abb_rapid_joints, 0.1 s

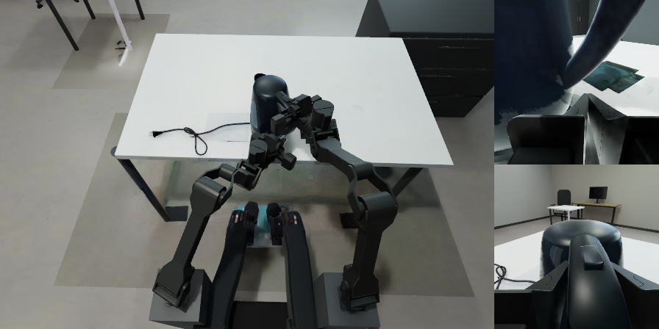R joints 13 116 77 31 -21 -4, 563 -60 202, 83 55 -12, 55 -83 2, 32. L joints -29 140 77 54 9 2, 530 -76 39, 77 -61 -17, -62 -78 -1, 0. Camera -119 40 900, 53 2 -85, 2 -100 -1
T_ROB_R: MoveAbsJ [12.8,115.6,76.9,31.5,-20.6,-3.7], vmax, fine, tool0;
T_ROB_R: g_MoveTo 31.9;
T_ROB_L: MoveAbsJ [-29.0,140.2,76.9,53.6,9.1,2.1], vmax, fine, tool0;
T_ROB_L: g_MoveTo 0.0;

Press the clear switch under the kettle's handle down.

T_ROB_R: MoveAbsJ [12.8,115.7,77.3,29.9,-20.3,-3.7], vmax, fine, tool0;
T_ROB_R: g_MoveTo 0.0;
T_ROB_L: MoveAbsJ [-29.0,140.6,76.9,53.3,9.1,2.0], vmax, fine, tool0;
